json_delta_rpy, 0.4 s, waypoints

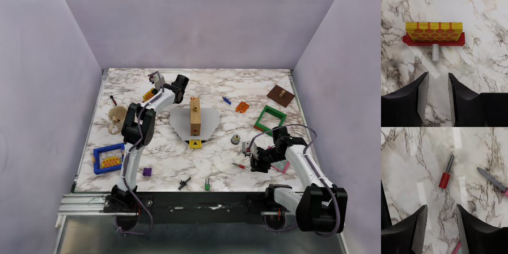R 154 -235 58, 6 61 -79, 99 -10 0, 42. L 519 200 62, 56 64 -53, 77 -63 5, 27. Camera -162 46 951, 50 -1 -87, -1 -100 1

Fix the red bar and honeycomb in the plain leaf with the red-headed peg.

{"right": {"position": {"x": 1.6, "y": -1.1, "z": 0.3}, "rotation": {"roll": -0.5, "pitch": -0.1, "yaw": -0.3}}, "left": {"position": {"x": -4.5, "y": 3.8, "z": -11.2}, "rotation": {"roll": 3.0, "pitch": 0.6, "yaw": 1.2}, "grip": 0.34}}
